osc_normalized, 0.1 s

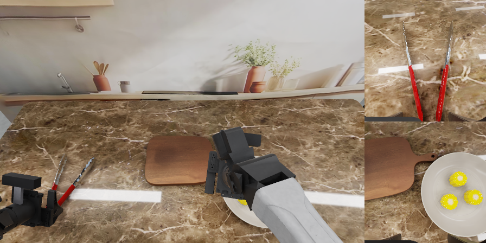R 348 -130 155, 51 -9 -86, -17 -99 1, 74. L 349 410 14, 71 -12 -69, -16 -99 1, 73. Camera 91 -7 706, 68 0 -73, 1 -100 0

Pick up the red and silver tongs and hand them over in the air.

[0.000, 0.000, 0.000, 0.000, 0.000, 0.000, -1.00, 0.000, 0.000, 0.000, 0.000, 0.000, 0.000, -0.98]
